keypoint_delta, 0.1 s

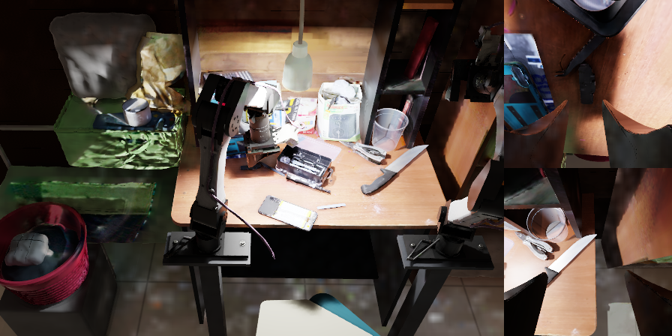R 549 718 961, -1 55 84, 100 3 0, 87. L -2 994 1003, 10 99 5, 11 4 -99, 37. Camera 1033, 0 72 70, 100 0 0

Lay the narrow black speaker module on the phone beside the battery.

R500500500500499500500499500 L499502498501500495500500504
